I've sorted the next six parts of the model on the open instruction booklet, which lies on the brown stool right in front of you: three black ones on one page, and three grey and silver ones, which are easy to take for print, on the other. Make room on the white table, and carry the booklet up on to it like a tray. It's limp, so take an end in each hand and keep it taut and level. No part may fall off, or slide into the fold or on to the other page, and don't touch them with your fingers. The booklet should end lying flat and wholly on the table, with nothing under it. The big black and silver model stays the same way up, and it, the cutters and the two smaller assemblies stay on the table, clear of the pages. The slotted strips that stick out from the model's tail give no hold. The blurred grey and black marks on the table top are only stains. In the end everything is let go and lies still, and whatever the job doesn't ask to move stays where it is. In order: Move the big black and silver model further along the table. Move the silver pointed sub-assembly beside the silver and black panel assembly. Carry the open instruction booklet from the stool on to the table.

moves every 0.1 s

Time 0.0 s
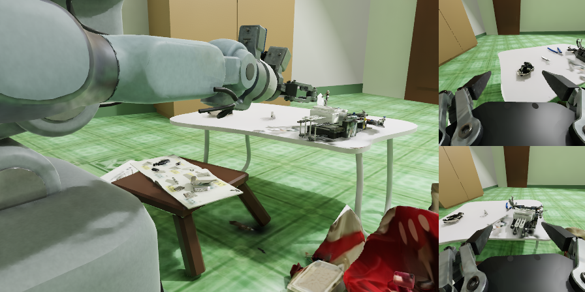C516 R546531456557528577581499441102e453505322 L470530530577529558560501420102e342509434

R503501502499501501500 L509502498499500502500
R505501504498503502500 L518505497497500504500
R508500508497505504500 L535505494495501506487e522523527
R510499511496506505500e514517516 L546507492494501508487e534530537
R515498514495508506500e521522524 L556508489493502509481
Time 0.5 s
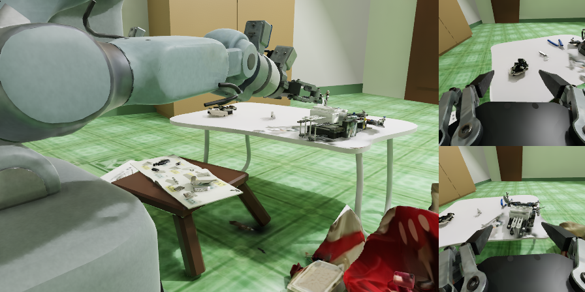C516 R550533458561538569575499434102e457511328 L484535528572543554559502420089e352516447

R516499516494508507500 L559511489492502510488
R518497519494509508500 L561510490492501510483e539505626
R520498520494511508500e566519529 L560511491494503512488
R519499519494510507500e602502510 L562515490493503514483e570479617
R518504515491508506500e601494513 L563515492494503515488e584476588
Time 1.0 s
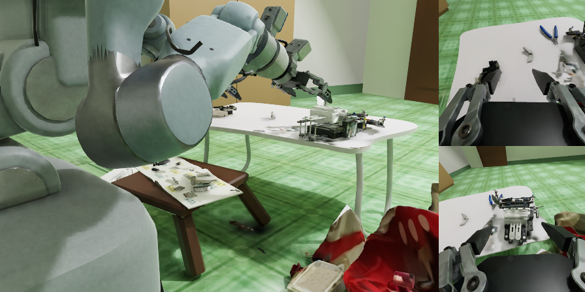C516 R559534465566555552561502421102e481520343 L514542522563565543558498418064e378519491

R515501514493506504500e568495522 L556511496496502512485e578478556
R512499512495504503500 L548508498496501509491
R507501507497503503500 L532508499497500507492
R505500505498502502500e520496510 L521505501498500505500e529486515
R501501503e515495503 L509505501e513489513
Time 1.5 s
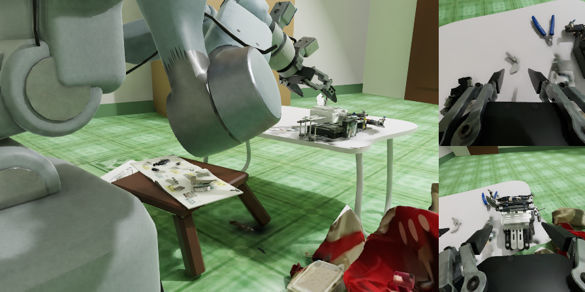C516 R564534469565562544556499417102e500519351 L532545519555576536556499417051e404511507

R502499501 L503500504
L498502502
L499501502
hold
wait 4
R506506504500501500500 L504507502500503500495
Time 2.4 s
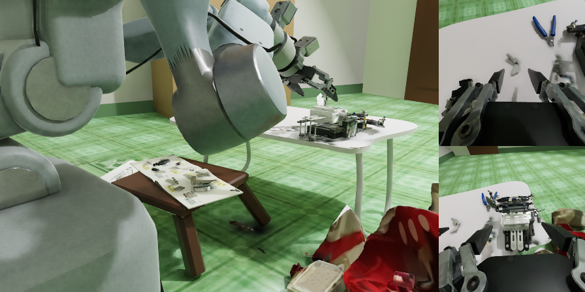C516 R564535470566562543556499417102e502518352 L533545520555576536556499417050e405509509

R513511508 L509514504500507500495
R518515511e524491504 L509519509501508500491e498479524
R520517511500502499500e529487503 L510519509501507500493e500475527
R521517510 L508515509501504501500
R517518511 L507512506
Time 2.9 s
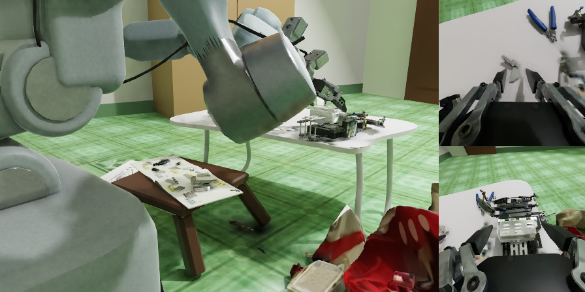C516 R573543475567561542554499416102e511515355 L538553523558575530547500412040e405502517

R514512507e520489503 L506509504e507487510
R510508506e523486500 L506508502e508484513
R506503503499499499460 L503504504501501500460
R501501501500499500460 L500502502501501500460
R500500500500500500460 L499501501500500500472
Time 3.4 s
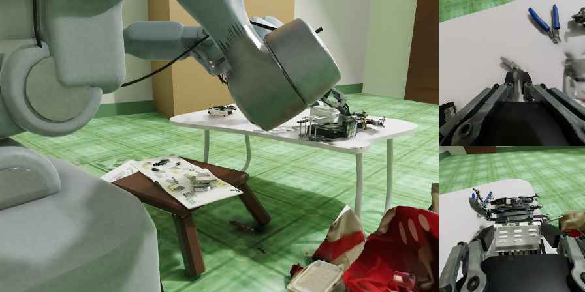C516 R576545477567561542555498416085e517511355 L540555524559575531546500411007e407498520

R500500500500500500460 L499502499499500501490
R500500501500500500460 L499503499
R500500501500500500460 L499503499
L498503499
R499495500 L498497499
R499490500 L499492499
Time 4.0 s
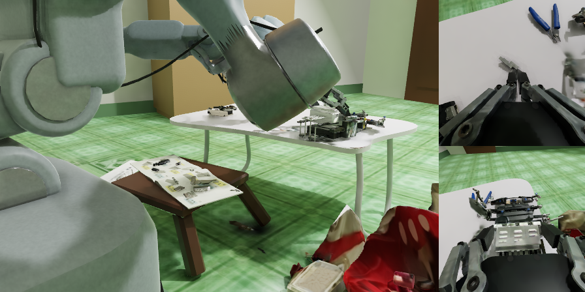C516 R576545477567562542555498416085e517511355 L539555524558576530546500411004e407497520

R500483501 L500485500e503484512
R502477502e519486500 L501478501e504478516
R504474503e523483499 L502476502
R504475502 L502480499
R501484503 L501488499e502488508
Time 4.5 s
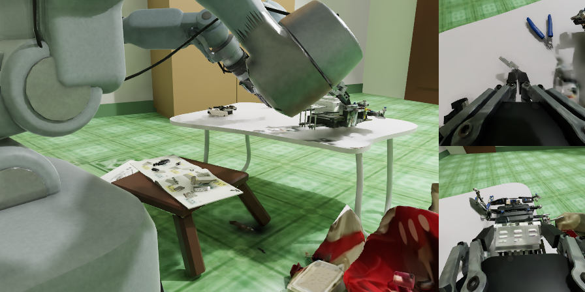C516 R576539477566562542555498416085e523507356 L539547524558576530546499411004e408492525

R501491502 L501493501e502490507
R502493501 L501497501
R502493501 L501499498
R502493501 L501498499
R503495501 L501498499
